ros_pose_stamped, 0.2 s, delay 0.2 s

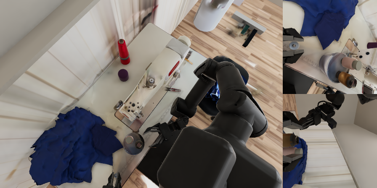R 161 15 171, 45 87 21, 89 -46 -1, 59. L 182 252 114, 38 -52 -77, -80 -60 1, 20. Camera 202 12 951, 15 -21 -97, -80 -60 0
right_pose: {position: {x: 0.1607, y: 0.0146, z: 0.1706}, orientation: {x: -0.538, y: -0.326, z: -0.662, w: 0.407}}
right_gripper: {position: 0.0590}
left_pose: {position: {x: 0.1823, y: 0.2523, z: 0.1138}, orientation: {x: 0.842, y: -0.419, z: 0.304, w: 0.155}}
left_gripper: {position: 0.0196}

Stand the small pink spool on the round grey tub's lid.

right_pose: {position: {x: 0.1597, y: 0.0151, z: 0.1704}, orientation: {x: -0.539, y: -0.327, z: -0.661, w: 0.408}}
right_gripper: {position: 0.0597}
left_pose: {position: {x: 0.1952, y: 0.2212, z: 0.1182}, orientation: {x: 0.820, y: -0.447, z: 0.310, w: 0.179}}
left_gripper: {position: 0.0069}
